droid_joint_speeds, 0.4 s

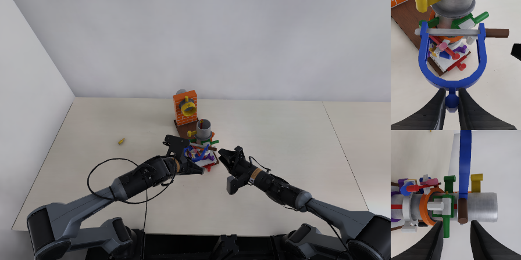R joints 31 71 -25 -17 -29 -69, 262 -45 220, 66 71 -25, 26 9 96, 27. L joints -58 69 -56 19 50 -46, 222 80 242, 52 -29 -80, -31 -94 14, 12. Camera -117 41 929, 57 2 -82, 3 -100 0

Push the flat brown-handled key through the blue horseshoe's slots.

[0.04, 0.20, -0.10, 0.13, -0.09, -0.10, 0.75, 0.01, -0.01, 0.00, -0.01, -0.01, 0.01, 1.00]
